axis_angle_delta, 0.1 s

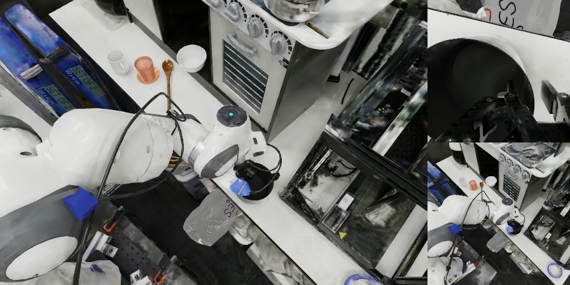R 528 -124 -20, 0 -10 -100, -9 99 -10, 34. Camera 262 -277 848, 32 30 -90, 64 -77 -3

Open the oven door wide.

position: 0.1 0.3 3.8; rotation: 0.58 -0.71 -0.41 1.0; gripper: 4.1
